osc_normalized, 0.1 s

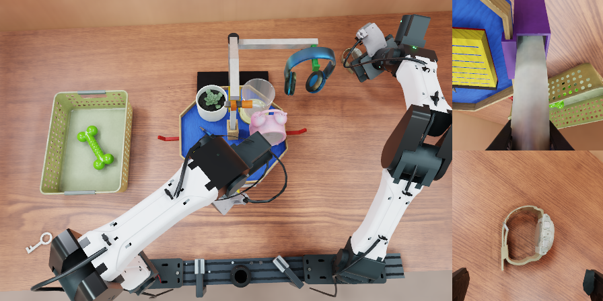R 576 -374 81, 59 11 -80, 50 -82 26, 84. L 216 107 205, 33 36 -87, -74 68 1, 21. Camera 33 31 895, 32 0 -95, -2 -100 -1

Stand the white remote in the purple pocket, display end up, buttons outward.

[0.000, 0.000, 0.000, 0.000, 0.000, 0.000, -0.80, 0.000, -0.001, -0.014, 0.000, 0.000, 0.000, 1.00]
